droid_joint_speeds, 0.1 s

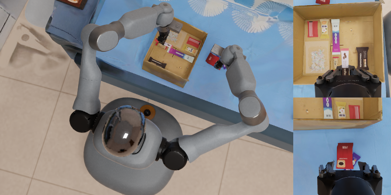R joints -129 -51 67 83 51 -24 -40, 586 -270 76, 22 7 -97, 97 -13 21, 66. L joints 122 83 -65 -73 -74 26 58, 542 43 145, -5 -8 -100, -100 6 4, 18. Camera -54 -100 1737, 17 7 -98, 38 -93 0

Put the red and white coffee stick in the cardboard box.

[0.00, 0.00, 0.00, 0.00, 0.00, 0.00, 0.00, 0.35, 0.00, 0.00, -0.01, 0.00, 0.01, 0.00, 0.00, 0.89]
